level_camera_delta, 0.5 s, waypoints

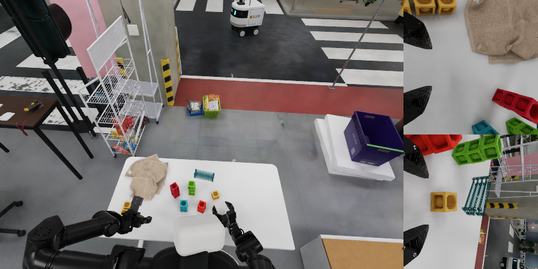R 128 1288 528, -30 37 88, 95 -1 32, 76. L -333 1229 425, 14 88 46, 95 1 -32, 62. Camera 1335, 1 75 66, 100 -1 0

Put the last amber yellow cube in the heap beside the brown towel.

R506499485500500500501 L648472538501533498507
